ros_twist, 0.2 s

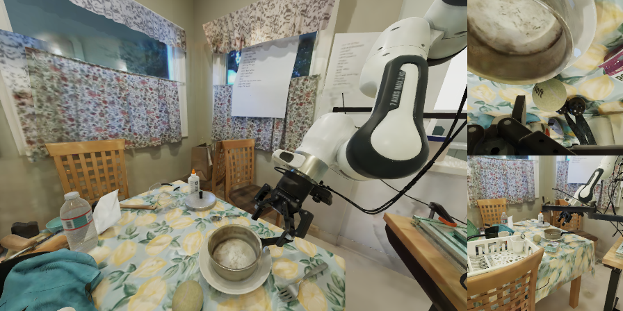R 541 111 153, 38 44 -82, -81 58 -7, 88. Camera 497 429 434, 38 -89 -26, -91 -41 4

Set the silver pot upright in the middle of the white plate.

twist: {linear: {x: 0.002, y: -0.001, z: 0.000}, angular: {x: 0.00, y: 0.00, z: 0.00}}
gripper: {position: 0.088}
